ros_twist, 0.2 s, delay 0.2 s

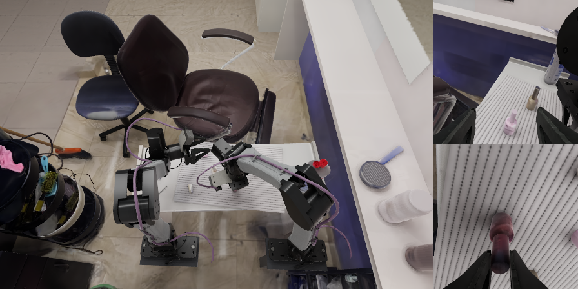R 233 -10 79, 0 -1 -100, 95 31 -1, 15. L 343 108 181, 31 -94 -10, -93 -33 17, 51. Camera -82 35 974, 47 3 -88, 3 -100 -2

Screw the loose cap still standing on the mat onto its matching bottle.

right_twist: {linear: {x: -0.003, y: -0.006, z: -0.010}, angular: {x: 0.00, y: 0.02, z: -0.94}}
right_gripper: {position: 0.000}
left_twist: {linear: {x: 0.000, y: 0.000, z: 0.002}, angular: {x: 0.00, y: 0.00, z: 0.00}}
left_gripper: {position: 0.052}
